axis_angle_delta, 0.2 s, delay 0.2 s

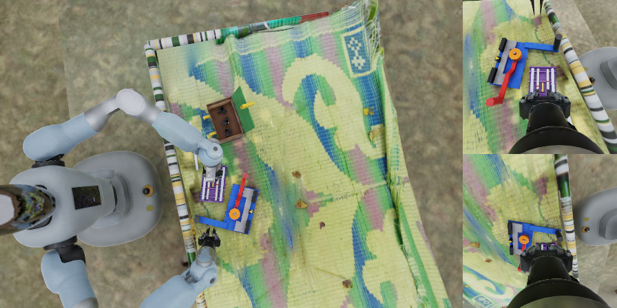R 497 -254 158, 10 33 -94, -95 31 0, 16. L 547 -41 63, -10 -35 -93, -95 30 -1, 22. Camera 634 -57 1429, 2 9 -100, 97 -22 0

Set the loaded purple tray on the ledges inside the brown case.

right position: 0.0 0.0 0.0; rotation: -0.60 -0.29 0.74 0.1; gripper: 1.5
left position: -0.9 -1.3 -3.7; rotation: 0.22 0.57 -0.79 0.9; gripper: 2.2
